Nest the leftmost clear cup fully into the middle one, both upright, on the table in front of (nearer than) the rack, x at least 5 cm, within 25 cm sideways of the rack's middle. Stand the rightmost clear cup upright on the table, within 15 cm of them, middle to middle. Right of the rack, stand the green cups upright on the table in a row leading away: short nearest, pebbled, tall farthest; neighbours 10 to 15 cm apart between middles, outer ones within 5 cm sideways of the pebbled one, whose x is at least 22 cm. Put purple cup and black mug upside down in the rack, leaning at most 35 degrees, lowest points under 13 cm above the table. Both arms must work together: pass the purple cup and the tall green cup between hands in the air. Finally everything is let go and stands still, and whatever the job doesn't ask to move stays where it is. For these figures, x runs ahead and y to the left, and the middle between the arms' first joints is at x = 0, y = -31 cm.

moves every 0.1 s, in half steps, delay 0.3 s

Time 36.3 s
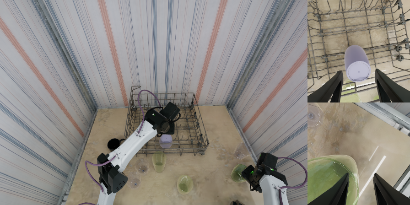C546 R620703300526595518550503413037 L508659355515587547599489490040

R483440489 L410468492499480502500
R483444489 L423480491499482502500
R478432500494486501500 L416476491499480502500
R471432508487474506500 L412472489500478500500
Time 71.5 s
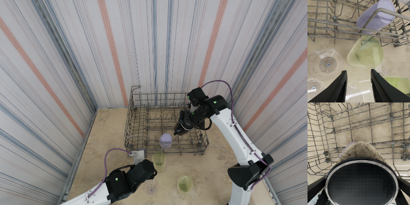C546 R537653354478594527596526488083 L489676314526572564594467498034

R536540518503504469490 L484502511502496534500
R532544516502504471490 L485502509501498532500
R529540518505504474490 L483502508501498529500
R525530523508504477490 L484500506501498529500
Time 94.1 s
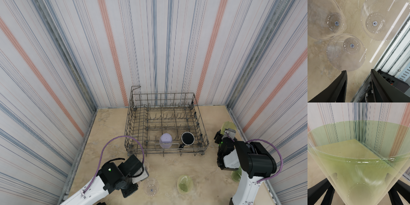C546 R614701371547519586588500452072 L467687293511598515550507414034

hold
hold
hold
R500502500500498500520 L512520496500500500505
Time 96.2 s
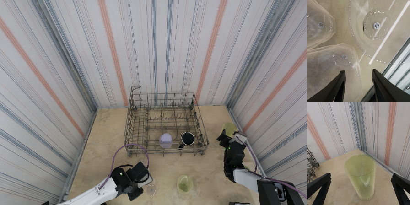C546 R607678354541521589587521455090 L470704293511598514551507414038

R433514467464478527500
R419526460457472520500
R404508453457466515500
R403490447462464511500
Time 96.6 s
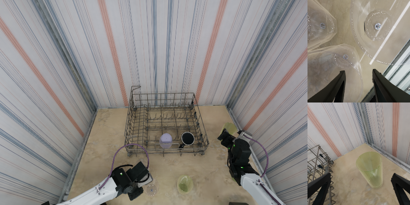C546 R603672351533530589585532458090 L470704293510598515551507414038

R407498441460464507500
R412508434456462502500
R415512429455460500500
R417510426456458495500
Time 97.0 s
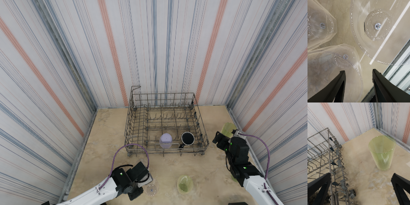C546 R589670346516544588589532467090 L470704293510598515551507414038

R419510422456456491500
R423510420458454487500
R430514420459452483500
R436520419459452479500
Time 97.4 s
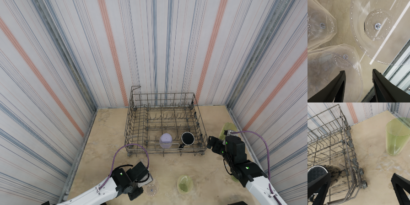C546 R577670339501559580594527479090 L470704293510598515551507414038

R441522422459450476500
R444524421459450476500
R450520423461450475500
R451518421463450476500
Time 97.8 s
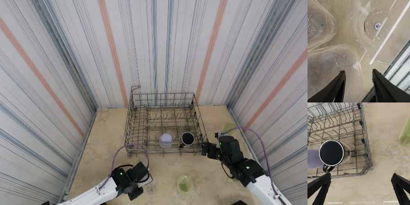C546 R566671331489571569598519496090 L470704293510598515551507414038

R454518420464448475500
R456516420466448476500
R459516419466448476500
R462514419466448476500
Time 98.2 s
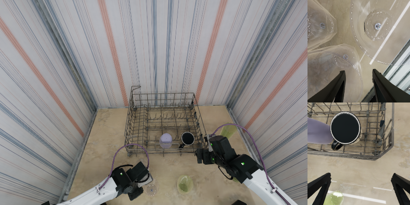C546 R556675323482583553598509518090 L470704293510598515551507414038

R463512417467446474500
R466512416467446474500
R471510420468448475500
R479506425472454477500
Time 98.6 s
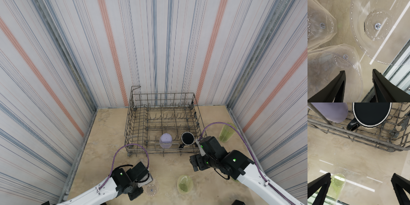C546 R548677317481590539593504537090 L470704293510598515551507414038

R488504430474460481500
R499498442479470484500
R501498446481474485500
R502496449483476486500
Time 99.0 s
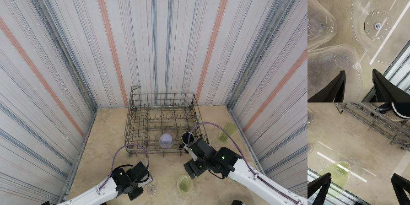C546 R541679310481595526583501556090 L470704293510598515551507414038

R500496448483474486500
R502496452483476486500
R502496452483476486500
R502496452483476486500
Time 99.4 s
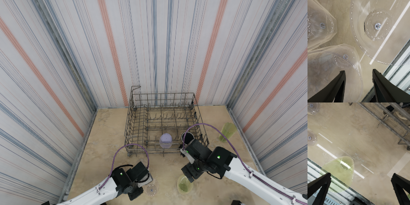C546 R539680308482596521579501562090 L470704293510598515551507414038

R506494454484478488500
R511492457486484489500
R515492462488486490500
R517492463488488492500
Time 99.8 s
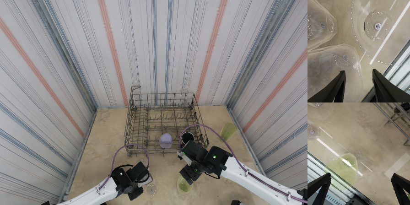C546 R537680305484597517574500567090 L470704293510598515551507414038

R517492466488490492500
R517492466488490492500
R516492468489492491500
R516496475491494492500
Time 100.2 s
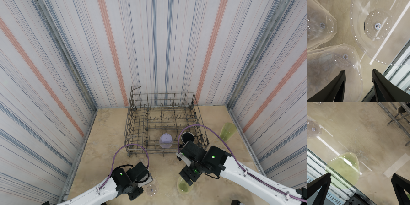C546 R537680304484597516573501569090 L470704293510598515551507414038

R517500480493496493500
R515502488494498494500
R509500494
R504500498
